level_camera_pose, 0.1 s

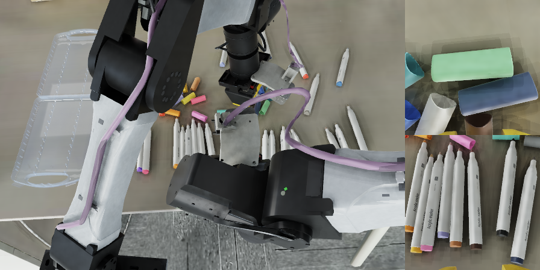R 15 492 253, -17 67 72, 99 10 14, 21. L 72 589 454, 15 99 -9, -50 0 -87, 21. Camera 606, -4 85 53, 100 4 0
R504623313483567572599510514021 L518647364515599491450500413021

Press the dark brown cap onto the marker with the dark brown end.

R504623313483567572599510514020 L518649363515598491450500413014
